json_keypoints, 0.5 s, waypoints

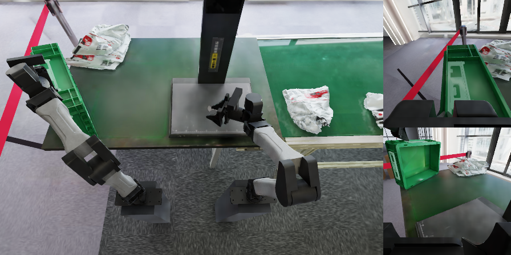R 325 -71 170, 45 87 -22, 89 -46 -1, 53. L 369 587 305, 77 54 -34, 49 -84 -22, 2. Camera -140 34 914, 47 -2 -88, -2 -100 1
{"right": {"points": [270.6, -174.4, 196.3, 292.4, -53.7, 170.5, 357.0, -87.6, 169.4]}, "left": {"points": [276.0, 522.0, 345.4, 374.2, 577.1, 302.5, 363.2, 596.1, 307.4]}}

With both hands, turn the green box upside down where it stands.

{"right": {"points": [270.4, -174.3, 196.5, 291.4, -53.1, 170.6, 357.8, -88.1, 169.5]}, "left": {"points": [379.3, 337.2, 300.0, 462.8, 416.1, 264.0, 455.9, 427.6, 278.8]}}
